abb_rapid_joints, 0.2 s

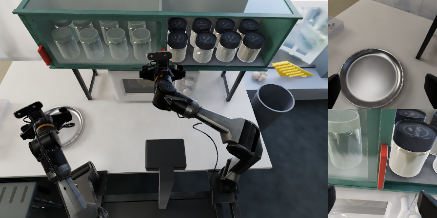R joints 61 94 -95 -62 67 72, 344 -17 378, 92 2 -39, 2 -100 1, 98. L joints 38 31 -44 0 50 0, 165 406 289, 71 45 -55, 55 -84 1, 99. Camera -197 -5 918, 54 -3 -84, -1 -100 2
T_ROB_R: MoveAbsJ [60.9,94.0,-94.8,-61.9,66.7,71.9], vmax, fine, tool0;
T_ROB_R: g_MoveTo 98.0;
T_ROB_L: MoveAbsJ [37.8,31.2,-43.7,0.1,50.2,-0.1], vmax, fine, tool0;
T_ROB_L: g_MoveTo 98.5;

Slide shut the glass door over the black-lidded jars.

T_ROB_R: MoveAbsJ [60.8,94.0,-95.5,-62.1,67.2,72.0], vmax, fine, tool0;
T_ROB_R: g_MoveTo 98.6;
T_ROB_L: g_MoveTo 99.2;
